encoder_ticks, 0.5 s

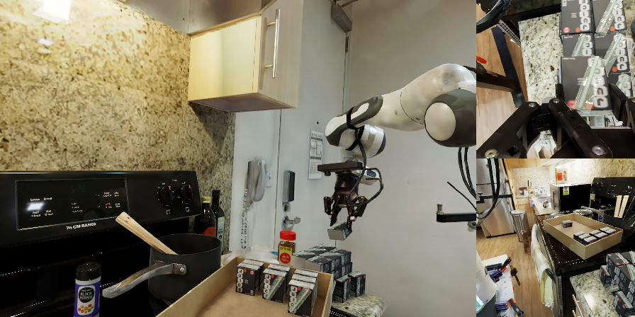R joints -30 30 -28 -79 31 82 53, 452 -405 135, 4 48 -87, 93 -33 -15, 49. Camera 330 532 325, 46 -89 0, -89 -46 5
1708,2393,1728,1155,2402,2980,2656,49

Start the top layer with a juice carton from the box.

1714,2401,1729,1119,2407,3021,2639,36
